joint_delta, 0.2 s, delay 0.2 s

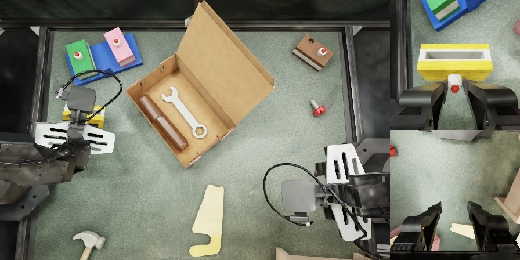R joints 6 -24 38 -2 77 3, -18 -247 166, 1 1 -100, -99 -10 -1, 43. L joints 3 -7 50 34 66 -95, 118 278 72, 47 23 -85, -9 -95 -31, 18. Camera -1 2 712, 18 1 -98, 1 -100 0

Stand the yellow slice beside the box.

R500500500500500500499 L489546394392552726482
